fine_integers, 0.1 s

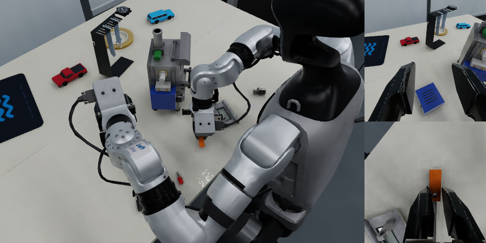R 201 41 28, -18 19 -97, 73 69 0, 14. L 326 204 219, 83 -47 -29, -48 -88 3, 44. Camera -78 437 711, 40 -46 -79, -75 -66 0
20057,4121,2806,-11484,-26611,-1514,1389,32630,20429,21927,22329,-5494,16383,4368

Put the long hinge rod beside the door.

19954,4232,2658,-11417,-26646,-1558,0,32829,21647,21631,22573,-5408,16430,4460
